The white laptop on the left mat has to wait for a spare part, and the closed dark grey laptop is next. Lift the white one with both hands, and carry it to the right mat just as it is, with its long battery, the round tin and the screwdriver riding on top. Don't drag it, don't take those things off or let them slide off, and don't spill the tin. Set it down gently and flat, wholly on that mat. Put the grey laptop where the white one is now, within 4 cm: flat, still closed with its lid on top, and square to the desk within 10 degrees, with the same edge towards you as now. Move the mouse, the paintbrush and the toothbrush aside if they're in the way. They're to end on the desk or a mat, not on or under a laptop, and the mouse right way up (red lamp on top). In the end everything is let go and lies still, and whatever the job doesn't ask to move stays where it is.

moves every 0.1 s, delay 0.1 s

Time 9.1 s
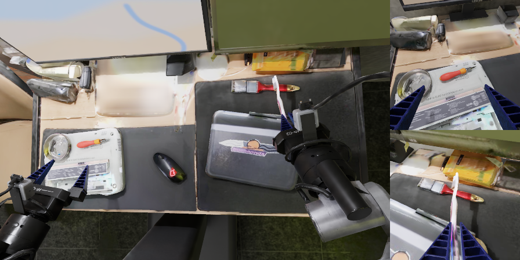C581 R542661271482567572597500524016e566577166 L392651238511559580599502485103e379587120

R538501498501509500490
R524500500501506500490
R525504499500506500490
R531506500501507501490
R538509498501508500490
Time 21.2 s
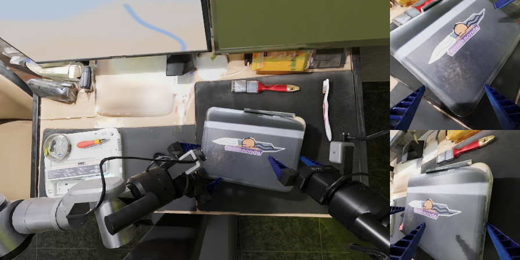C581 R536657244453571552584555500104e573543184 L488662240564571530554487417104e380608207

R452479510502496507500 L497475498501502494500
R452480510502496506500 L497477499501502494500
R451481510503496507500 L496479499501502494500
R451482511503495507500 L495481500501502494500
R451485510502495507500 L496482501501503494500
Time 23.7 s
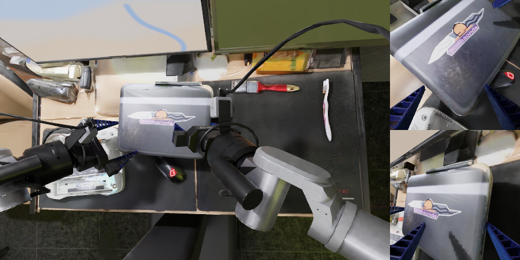C581 R477652265450572548584554506104e563568203 L429657257562571534559487421104e337576203

R451482499501495507500 L496486502502501495500
R451482500502496507500 L497486504503502495500
R452483499502496507500 L497486503503502494500
R500500500500500500500 L500500500500500500500
R500500500500500500500 L500500500500500500500
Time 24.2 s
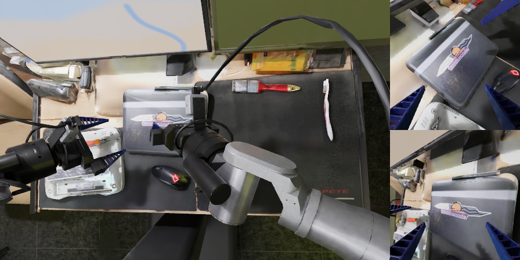C581 R465649265445569547581558511104e559574207 L424654258564568535558486420104e334568202

R500505502 L505493500501501497500
R482493499501498503500 L499497501
R502499502
hold
hold
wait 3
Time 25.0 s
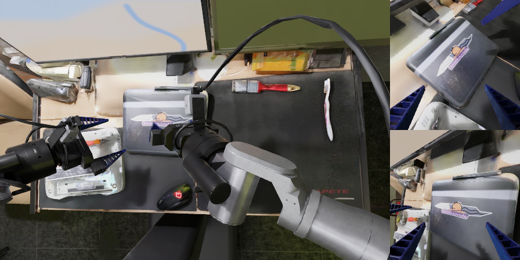C581 R465650266447570547582556509104e559575206 L426653258566566535557485419104e334569202

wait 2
R503502499501499500500 L501502501499498500500
R505503498502497499500 L501504502498496501500
R513508495504493497500 L503508503495492502500
R518511494506490496500 L504510505493489502500
R523514494507489496500 L506512506493486502500
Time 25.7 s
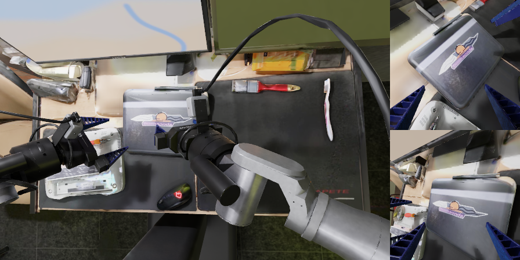C581 R470652265444569547582552522104e561572205 L427655260560571538567482428104e337576201

R524514493508488496500 L506514507493484502500
R523516493507489495500 L507513506493485502500
R519516494506491496500 L505514506493485502500
R511517497504494498500 L503515505495488502500
R506519497502497498500 L502517503497492502500
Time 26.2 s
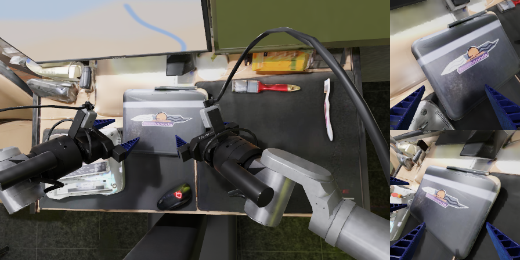C581 R479659262440567544580543543104e564568203 L430663263546578543584478451104e344588200

R500518498 L501517501498496501500
R498516498 L500516499
R498513500 L498513498
R498510500 L499511498
R498508499 L500510499e504507494
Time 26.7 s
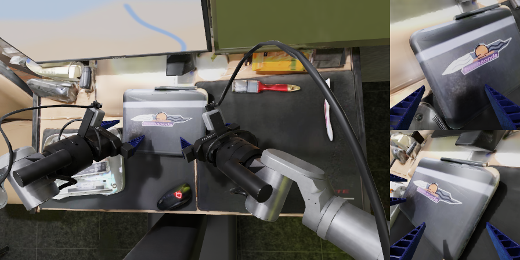C581 R479666262441567544580542544104e562573203 L430669264543579544586478454104e348593199

R498508498 L500508498e504506494
R498507499 L499507499
R498505500 L499506500
R498505500 L500507499
R498506500 L500507498
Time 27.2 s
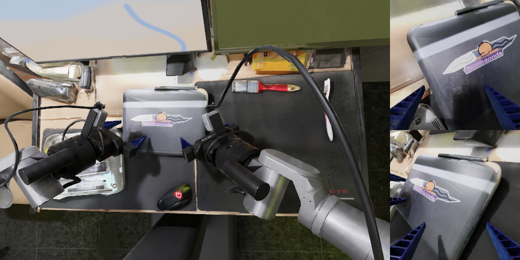C581 R479669261441567544580542544104e561575203 L430672264543579544586478454104e349595198

R498504499 L499505498
R499502499 L499503499
L500502499
L500502498
L500502498
L500502498
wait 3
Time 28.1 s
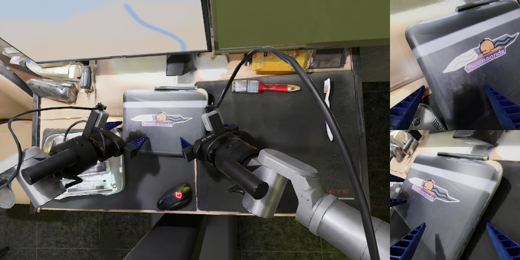C581 R478670261441567544580542544104e560576203 L430673263543579544586478454104e349596197

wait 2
R497498499 L502500499501502501500
R495497499 L504499498503504503500
R492495500500499501500 L507497498503504502500
R491495500 L509496497502504501500
R490494499501499502500 L509495499502503500500
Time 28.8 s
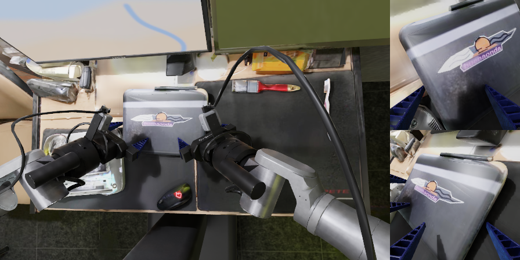C581 R476669261440567544579542544104e560576203 L431673262543579544584483449104e350596197

R489493499501499503500 L512493500501502498500
R486491499501499504500 L515491501501502496500
R483489499501498504500 L518489501502502495500
R482487498501497505500 L520486501502502495500
R480484498501497505500 L521484500502503495500
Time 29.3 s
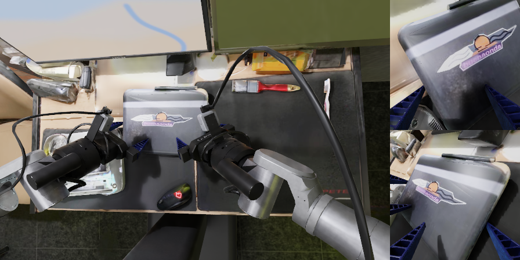C581 R476669261440567544579542544104e560576203 L431673262542579544584484449104e350596198

R480480498502498505500 L522480500502503494500
R479476498502497506500 L523476501502503494500
R477473499502497506500 L522474502502503494500
R477471499502497506500 L522473502502503494500
R477471499502497507500 L522473501502503494500
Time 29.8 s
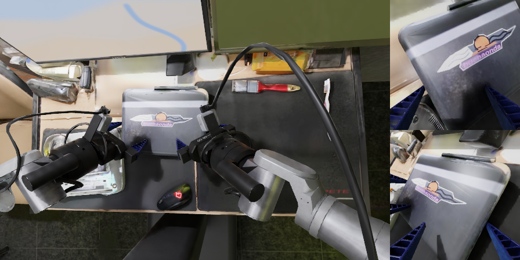C581 R476665260440568543580542544104e561574203 L431669262542580543584484448104e349595198

R478471500502497506500 L523473501503503494500
R477476500502497506500 L522477501503503494500
R477480499503497506500 L522482500502503494500
R477482499502497507500 L522484500502503494500
R477482498502497507500 L521485500502503494500
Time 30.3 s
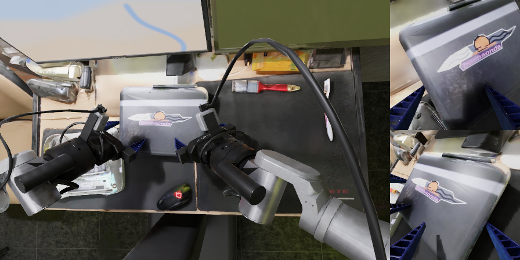C581 R476663260441568544580542543104e562572203 L431666262542579544584484448104e348594199

R477482499502497506500 L522485500502503494500
R477483499502497506500 L522484500502503494500
R477483500502497506500 L522484500502503494500
R477483499502497506500 L522485500502503494500
R477483499502497506500 L522485500502503493500
R478481499503497506500 L520483501502503494500
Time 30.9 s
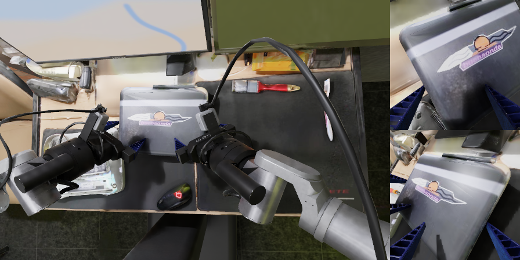C581 R476662261441568544580542543104e562572203 L431666262542580544584484448104e348593199

R478480500503497505500 L517482502503503494500
R475478500503497505500 L515480502503503494500
R474477500503497506500 L513479502502503494500
R472476501502497506500 L511479502502503495500
R470476501502498505500 L509478504503503495500
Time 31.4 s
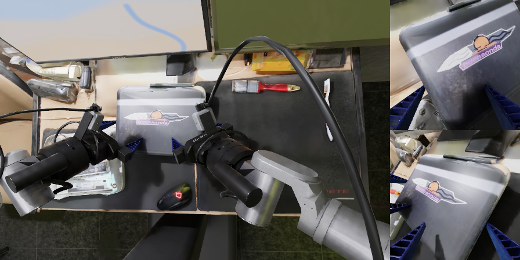C581 R474660261441567544580541544104e562572203 L429663262543579543584483448104e345591199

R469475501502498505500 L508477505503503495500
R469475500502497506500 L508478504502503495500
R469476500502497506500 L507479504503503495500
R469477501502498506500 L507479505503503495500
R468479500502497506500 L506482503502503495500
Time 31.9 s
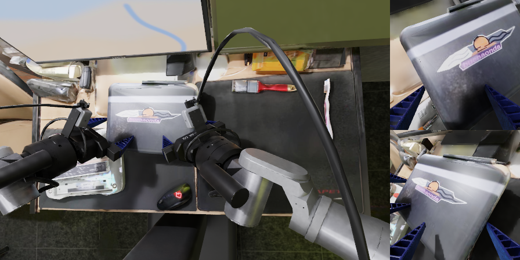C581 R468655262441567545580541543104e560574205 L423659264543579543583483448104e341586199

R467481500502497505500 L505484503502503495500
R467482501502497505500 L505485504503502495500
R467482500502497506500 L504487504503502495500
R467482500502497506500 L504488503502503495500
R467482501503497506500 L504488503502502495500
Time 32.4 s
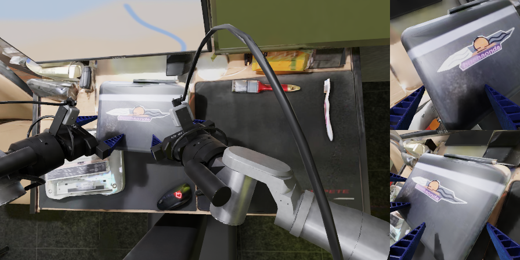C581 R461655263441568544580542543104e557578207 L417658265543579543583483447104e337580198

R467481502503497506500 L505488503502502495500
R467482501502498506500 L504488503502502495500
R467482501502498505500 L504488503502502495500
R467482501502497505500 L504488503502502495500
R467482501502497506500 L504488503502502495500
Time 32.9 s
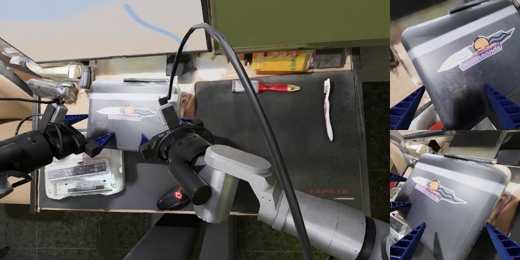C581 R454654264441568544580541543104e552582209 L410657266543579544583484447104e334575197

R468482501502497506500 L505489503502502495500
R468482502502497506500 L505490504502502495500e498497497
R468482503502497505500 L505489505502502495500
R468483503502497505500 L505489506502501495500
R468483504502497506500 L505490508503501495500
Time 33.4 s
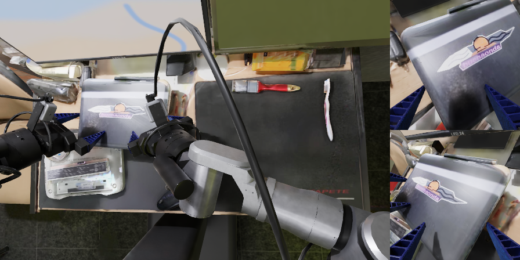C581 R448654266441568544580541544104e548585213 L403657268543579543583483447104e332571196

R470484505502497506500 L507491509503501496500
R472485506502496506500 L510491511503501496500
R476486507502496505500 L513491513502502495500
R478487509502496505500 L515492515502502495500
R479487510502496506500 L517492517503501496500
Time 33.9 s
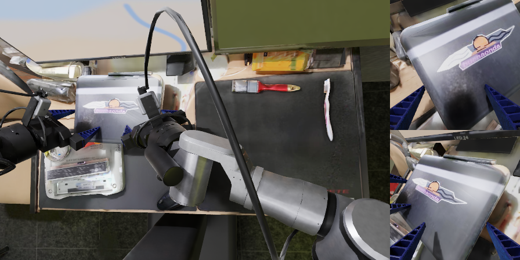C581 R444655271441568543580541545104e543585217 L399659271543579544584483448104e333571198

R480488511502497506500 L518493517503501496500
R480488511502497506500 L519493517503501495500
R480488511502496505500 L519493517502501495500
R481487511502496505500 L520492517502501496500
R481487511502497506500 L520491518503501496500
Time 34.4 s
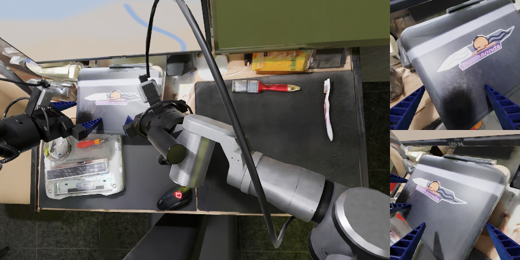C581 R444657278440568543579541546104e541583221 L400661278542579544585483450104e335573201

R480487511502497506500 L520492517503501496500
R480487510502496505500 L521493517502501495500
R481489509502496505500 L522494515502502495500
R481491508502497506500 L522496513503501496500
R481494506502497506500 L523499510503501496500
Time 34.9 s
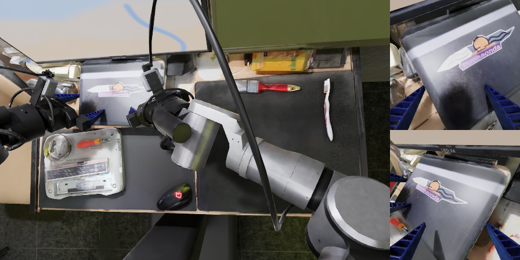C581 R445660284439567542578541547104e538581224 L401663284541579546585484451104e338576205

R482495503502497505500 L524500509502501495500
R481496501502497505500 L523502507502501495500
R480497500502497506500 L523502505502502495500
R480496499502497506500 L522500505503502495500
R480495498502497505500 L522499505503501495500
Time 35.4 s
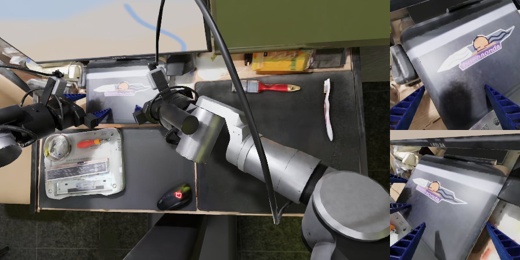C581 R447666285439567542578541547104e536581225 L402669285541579545586484451104e341580206

R480493498502497505500 L521497506503501496500
R480491498501498505500 L519495505502502496500
R480490499501498505500 L518494504502502496500
R482491498501498505500 L517493505502501496500
R485492499501498504500 L515494505502501496500
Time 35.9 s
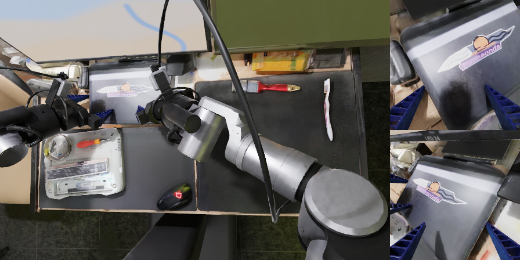C581 R447668286439567542578541548104e535582226 L402672285540579546586484451104e343582206

R487493499501499503500 L512494505502501497500
R490494500e499504498 L509494504
R494495500500500502500 L506495504501500498500
R497496500 L503495503500499498500
R499497500500500501500 L500496502500498499500
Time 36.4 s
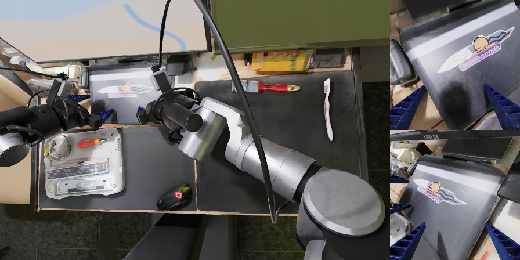C581 R447669286438567542577542548104e535583225 L402673285541579546586483452104e343582206

R501498500 L499497502e500503497
R503499500 L498498501499498499500
R505500500 L497499500497497498500
R506501500 L495499501498497498500
R507501500500501499500 L493498502499497498500
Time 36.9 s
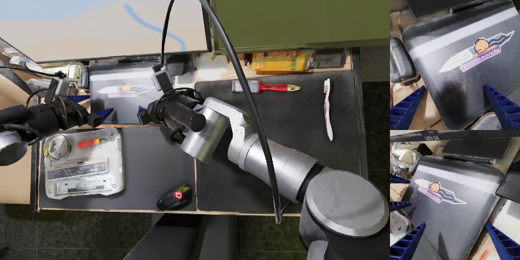C581 R448669285438566542577543548104e536582225 L401672285541579545587480456104e343583206

R507501500 L493498502499497498500
R505500500 L495499501
R503500501 L497499501
L498499501
L498499501
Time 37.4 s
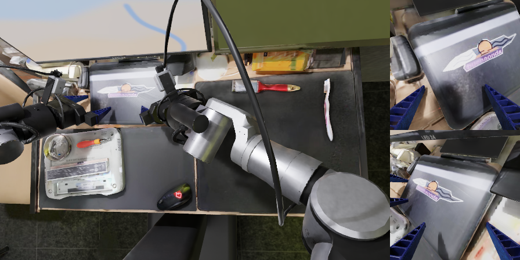C581 R449669285438566542577542547104e537582225 L400672286542579546588478458104e342582205

L498499501
L498499501
L498499501
L498499501
hold
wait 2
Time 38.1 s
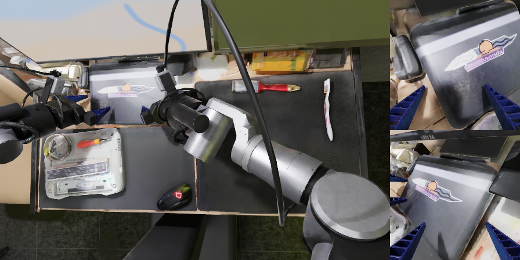C581 R450669286438567542578542547104e537581225 L400672286541579546588478458104e342582205

hold
R501497488502494495500
R502494477504488490500
R499491472504485489500
R498490473504485489500
R500492472505485490500
R500492472505484490500
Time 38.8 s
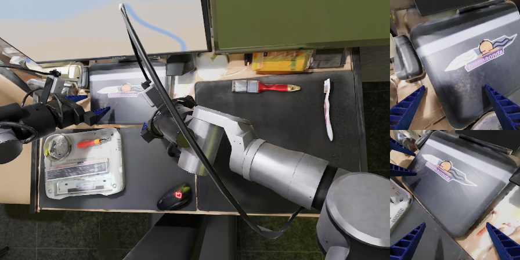C581 R451666272443576533570523568104e540576226 L400672286541579546588478458104e342582205

R502494471504484490500
R501493473504484491500
R503495472503483491500
R503495472503483491500
R504496472503484491500e499494503
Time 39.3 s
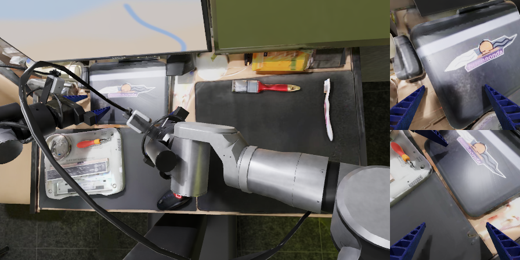C581 R452663258450584521549507587104e541570229 L400672286541579546588478458104e342582205

R504497472503483492500e499496502
R503497472502483493500
R505498472502483493500
R505498472502482493500
R505499471502482493500
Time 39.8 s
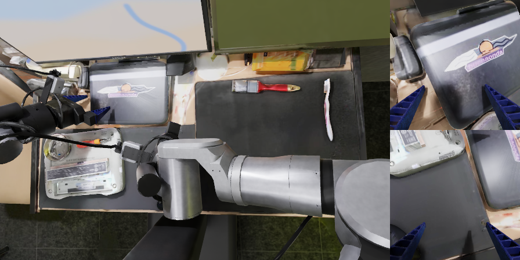C581 R455662243458590510519498598104e539566231 L400672286541579546588478458104e342582205

R504499471501482494500
R504499470501482495500
R505500472501482495500
R505500471500481495500
R505501471500481495500e493503502
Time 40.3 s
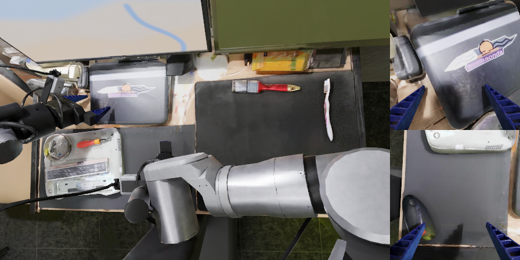C581 R458662229466594498486496599104e536564234 L400672286541579546588478458104e342582205

R505502471500482496500e494507501
R501501481499490498500
R502502484499491498500
R503503483499488498500
R503503482499488498500
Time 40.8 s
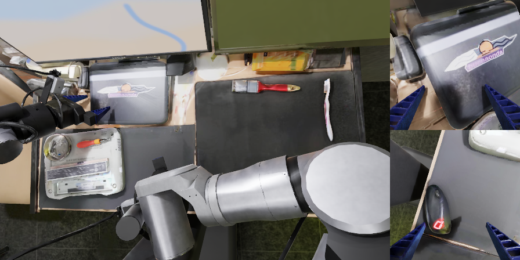C581 R460664218473596490462499592104e533565235 L400672286541579546588478458104e342582205

R501502490500493499500e499509497
R501503492500497499500e502513495
R499503492500498500500
R499503492
R499503493
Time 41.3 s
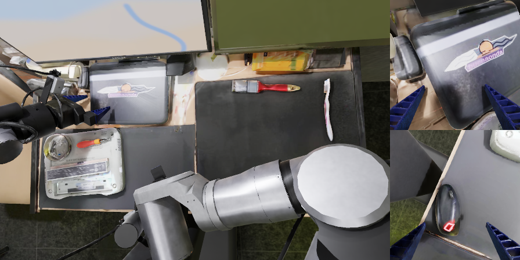C581 R460665214475596488455499589104e533568234 L400672286541579546588478458104e342582205

R500503493499498500500
R500503493
R500503494e502511495
R500503494500499500500e502512494
R498500497
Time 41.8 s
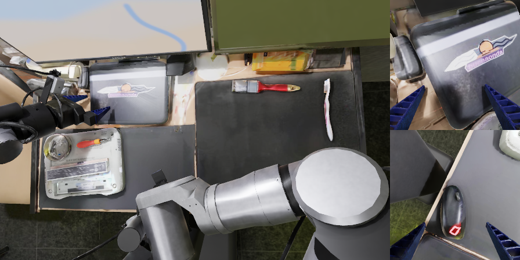C581 R461667211476596487453500588104e533571233 L400672286541579546588478458104e342582205

R498499499
R498499500
R498499500
R498499500
R498499500
R498499500
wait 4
R499515498500499500460
R498530496500499500460
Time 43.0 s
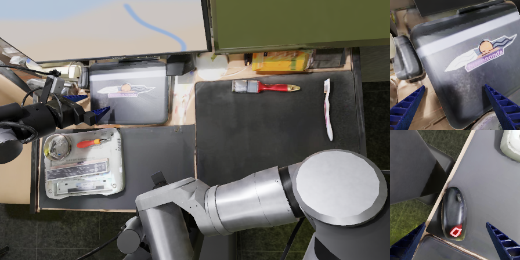C581 R460669211475596487452499588090e533573232 L400672286541579546588478458104e342582205

R501529495499501499460
R502512498499501499467e502514492
R501501500500500499480e504508494
R500499500500501500488
R500499500500500500488
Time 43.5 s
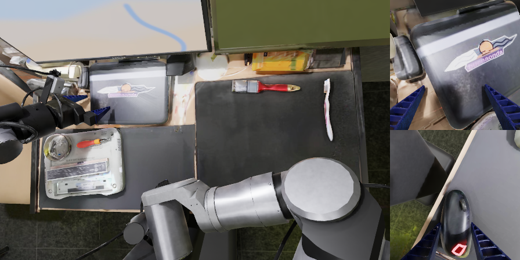C581 R460676209476596487452500588051e533578229 L400672286541579546588478458104e342582205

R507494513500504500488
R513489526500507500490
R510492523501505500490
R509493522501505500490
R513492527500507499490
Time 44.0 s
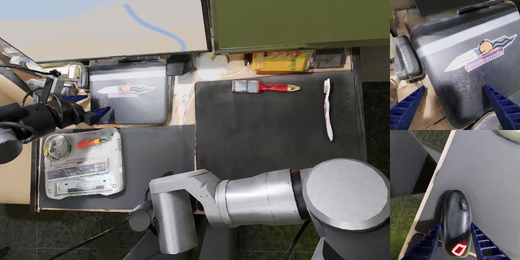C581 R464672217475596488459501591051e537573229 L400672286541579546588478458104e342582205

R516491535501508499490
R515493534501508500490e515489495
R516496534500508500490e514492494
R516497533500509500490
R516498535501509500490
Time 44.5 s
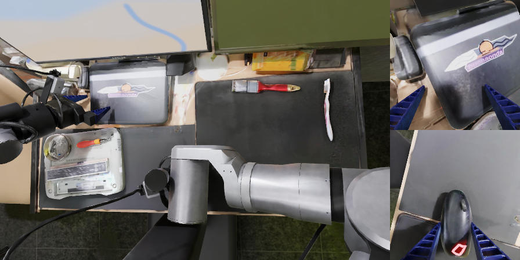C581 R473669234474596492472501596051e543567228 L400672286541579546588478458104e342582205

R516499535501508500490
R517499535501508500490
R517500535500508500490
R517501536500509500490
R517501536501509499490
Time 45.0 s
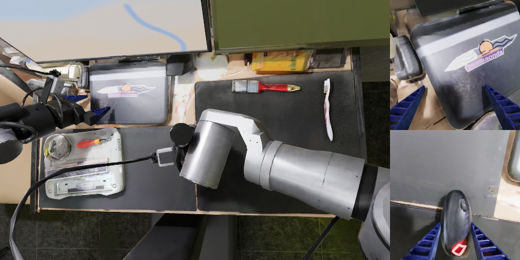C581 R481669250473596495485501599051e546565227 L400672286541579546588478458104e342582205

R517502535501509500490
R517504535501508500490e500507498
R517505533501508500490e498509498
R513507527500508501490
R512507525500507500490
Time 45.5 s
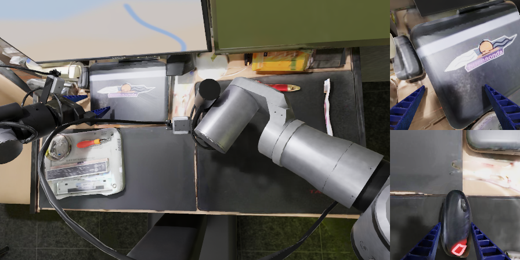C581 R490671266473596500498500600051e545566227 L400672286541579546588478458104e342582205

R510507521500506500490
R506503511500503500490
R505503508500502500490
R504504510500502500490
R505504511500503500490
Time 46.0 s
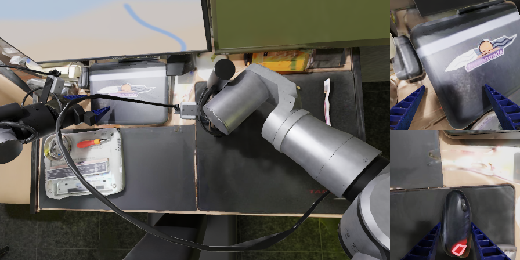C581 R493674273473596501504500600051e543568228 L400672286541579546588478458104e342582205

R504503508
R503502505
R503502504
R503502504
R503502505
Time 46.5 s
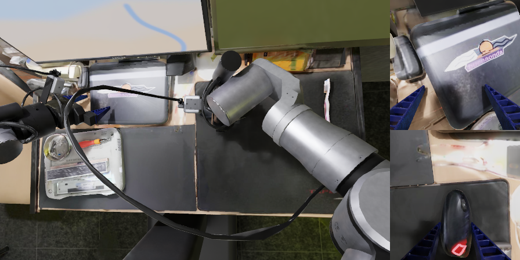C581 R495675276473596501505500600051e541570228 L400672286541579546588478458104e342582205

R502502505
R503502506
R502501504
hold
hold
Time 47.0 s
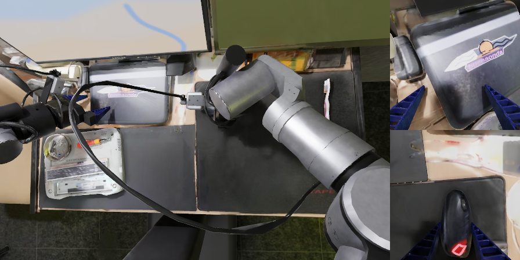C581 R495676278473596501505500600051e540571229 L400672286541579546588478458104e342581205

hold
hold
R500500500500501500540 L497493494498501499500
R500500500500501500540 L493487488497502498500
R494486496499506503540 L489481484496503497500
R487472493499512505522 L488480480495503496500
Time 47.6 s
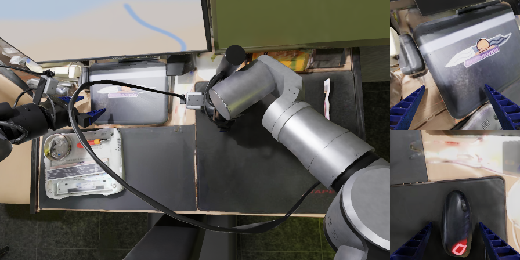C581 R494674276471596502510502599094e541569228 L397666282545579541586473457104e338577204

R481470491499513506509 L486482481496503496500
R476475487498512506500 L487484480496503496500
R481482489499510504500 L489488484496502497500
R478486489499509504500 L489491483496502497500
R473488485498511505500 L486491480496503497500
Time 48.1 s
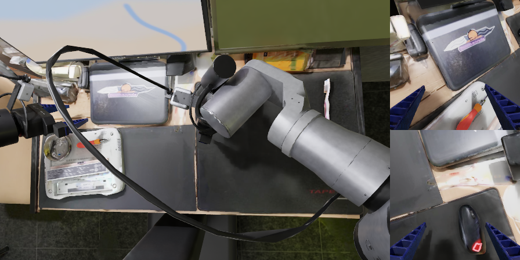C581 R483662271464593507533506594102e547565226 L390658273552578534582465455104e332569198

R476491486498509505500 L486493482496502498500
R476493486498510505500e503507495 L485494482496502497500
R473494485497513506500e502510495 L483495479496503496500
R475496484497509506500 L483498483496501498500
R475497485497508505500 L484498482496501498500
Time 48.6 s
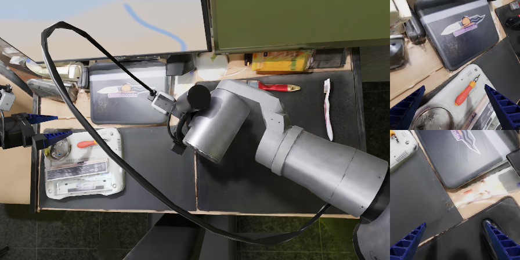C581 R470658265456589511551515585102e547567225 L382654264558578526578458454104e329565193

R471497483497511506500 L483498479496503497500
R473497484497509506500 L483500482496502497500
R474498483496508506500 L483500482496501497500
R470498484496511506500 L482500479495502497500
R473498483497509506500 L483500482496502498500
